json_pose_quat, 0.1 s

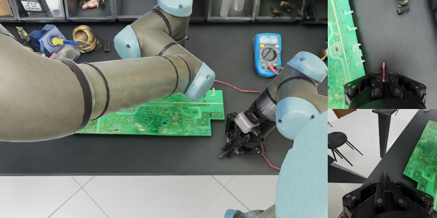R 299 -185 17, -26 40 -88, 84 54 0, 15. L 534 -12 13, 2 7 -100, 96 -27 0, 6. Camera 0 -6 847, 45 0 -89, 0 -100 0
{"right": {"position": [0.299, -0.185, 0.017], "rotation": [0.215, -0.467, -0.850, -0.116], "gripper": 0.015}, "left": {"position": [0.534, -0.012, 0.013], "rotation": [0.021, -0.796, -0.604, -0.029], "gripper": 0.006}}

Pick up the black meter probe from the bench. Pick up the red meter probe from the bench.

{"right": {"position": [0.299, -0.185, 0.016], "rotation": [0.215, -0.467, -0.850, -0.117], "gripper": 0.022}, "left": {"rotation": [0.022, -0.796, -0.605, -0.029], "gripper": 0.000}}
